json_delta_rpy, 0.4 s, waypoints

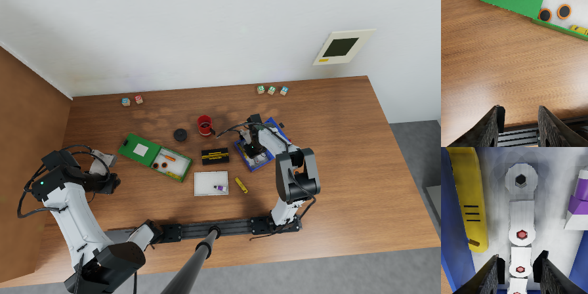R 326 -203 33, -1 -1 -100, 41 -91 0, 37. L 200 362 214, 20 -3 -98, -20 -98 -1, 36. Camera 55 -27 896, 34 -2 -94, -8 -100 -1

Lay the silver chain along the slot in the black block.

{"right": {"position": {"x": 5.5, "y": -0.1, "z": -8.6}, "rotation": {"roll": 0.1, "pitch": -0.9, "yaw": 0.0}}, "left": {"position": {"x": 0.1, "y": -0.1, "z": 0.0}, "rotation": {"roll": 0.1, "pitch": 0.0, "yaw": 0.0}, "grip": 0.35}}
